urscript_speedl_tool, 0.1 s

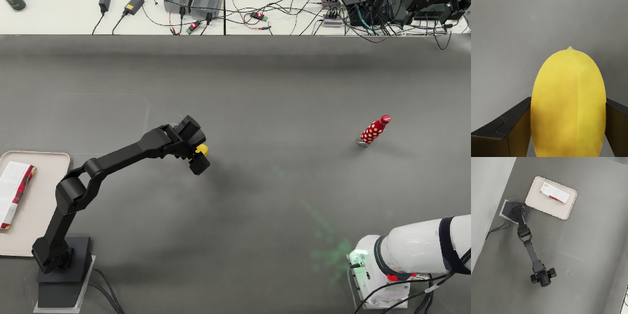R -133 961 432, 33 90 28, 60 3 -80, 42. Camera 1032, 1 92 40, 100 -1 0

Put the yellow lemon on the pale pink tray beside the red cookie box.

speedl(in_tool([-0.039, -0.111, -0.031, 0.03, -0.01, -0.09]), a=5)
rq_move(145)
